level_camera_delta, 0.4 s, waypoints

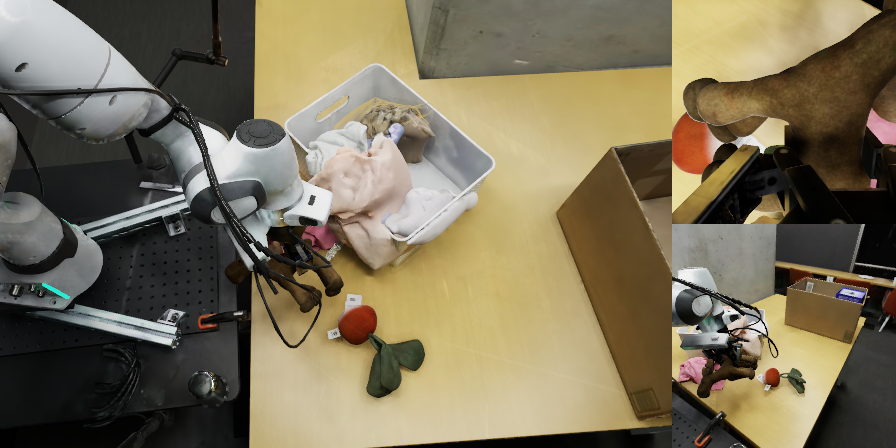R -82 918 385, 9 98 -17, -52 19 84, 47. Camera 1041, 0 89 45, 100 0 0

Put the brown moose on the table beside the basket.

R585494454502447500460
